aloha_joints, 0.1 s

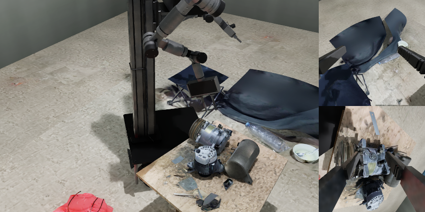R joints 54 -107 -96 -96 -42 48 -41, 187 -262 192, 30 -25 -92, 80 -47 38, 45. L joints -78 -88 103 -100 17 43 -20, 585 399 285, 73 2 -68, 1 -100 -3, 92. Torso joints 666. Base. Camera -391 -1744 1281, 16 81 -56, 98 -19 0
[-1.364, -1.541, 1.800, -1.747, 0.298, 0.753, -0.351, 1.00, 0.951, -1.862, -1.681, -1.673, -0.725, 0.830, -0.719, 0.49, 0.666, 0.000, 0.000, 0.000]

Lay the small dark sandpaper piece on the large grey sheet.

[-1.364, -1.541, 1.800, -1.747, 0.298, 0.753, -0.351, 1.00, 0.879, -1.832, -1.658, -1.741, -0.641, 0.831, -0.719, 0.50, 0.666, 0.000, 0.000, 0.000]
